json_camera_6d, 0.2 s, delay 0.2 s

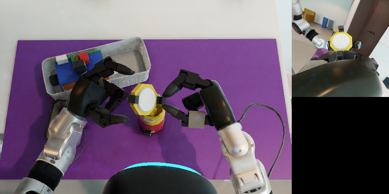R 36 7 695, -100 0 2, 0 -100 2, 12, tips -30 75 133, -27 94 125, -56 41 57. L -39 -5 693, 84 10 -52, 15 -99 4, 76, tips 11 39 133, 9 128 137, 44 42 57. Camera 855, -1 -37 -93
{"right": {"position": [0.036, 0.007, 0.695], "rotation": [-0.018, -0.018, -1.000, 0.004, -1.000, 0.018], "gripper": 0.012, "thumb": [-0.030, 0.075, 0.133], "index": [-0.027, 0.094, 0.125], "middle": [-0.056, 0.041, 0.057]}, "left": {"position": [-0.039, -0.005, 0.693], "rotation": [0.514, 0.109, 0.851, 0.147, -0.988, 0.038], "gripper": 0.076, "thumb": [0.011, 0.039, 0.133], "index": [0.009, 0.128, 0.137], "middle": [0.044, 0.042, 0.057]}}

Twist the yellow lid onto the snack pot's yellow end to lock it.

{"right": {"position": [0.035, 0.007, 0.694], "rotation": [-0.017, -0.019, -1.000, 0.004, -1.000, 0.019], "gripper": 0.000, "thumb": [-0.030, 0.075, 0.133], "index": [-0.027, 0.094, 0.125], "middle": [-0.056, 0.041, 0.057]}, "left": {"position": [-0.011, 0.003, 0.673], "rotation": [0.516, 0.041, 0.856, 0.091, -0.996, -0.007], "gripper": 0.082, "thumb": [0.010, 0.040, 0.133], "index": [0.009, 0.127, 0.137], "middle": [0.044, 0.042, 0.057]}}
